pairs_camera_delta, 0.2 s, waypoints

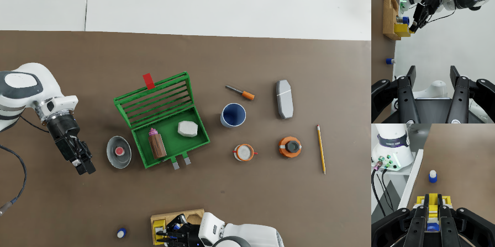R -73 340 720, -85 18 50, -11 -98 15, 15. L -272 131 662, 53 84 -13, 2 -17 -99, 60. Camera 875, 2 -15 -99

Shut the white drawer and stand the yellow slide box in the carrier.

R: position x=-1 y=+0 z=+0 rotation rx=+0.2 ry=+0.8 rz=+0.4 grip=+19 | L: position x=+0 y=+0 z=+0 rotation rx=+0.0 ry=+0.0 rz=-0.1 grip=+1
